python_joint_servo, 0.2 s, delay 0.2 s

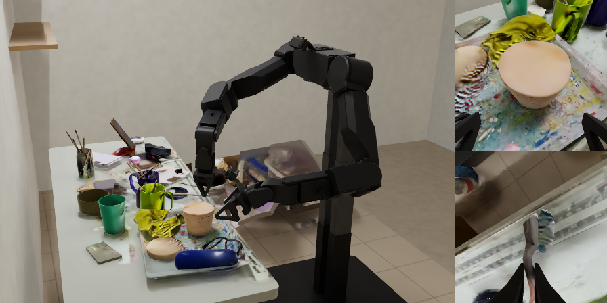R joints -67 -5 92 -49 21 75 -1, 480 40 42, 4 -2 -100, 53 85 1, 9. L joints 14 -36 -8 78 35 -36 -29, 499 298 100, 71 -49 -50, -58 -82 -2, 99. Camera 990 1686 833, -32 -88 -34, -94 34 0
right.servo_j([-1.174, -0.092, 1.612, -0.856, 0.367, 1.308, -0.022])
right.gripper.move(0.009)
left.servo_j([0.245, -0.625, -0.143, 1.360, 0.611, -0.625, -0.501])
left.gripper.move(0.099)

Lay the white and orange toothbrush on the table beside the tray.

right.servo_j([-1.177, -0.174, 1.683, -0.705, 0.412, 1.249, -0.102])
right.gripper.move(0.000)
left.gripper.move(0.100)
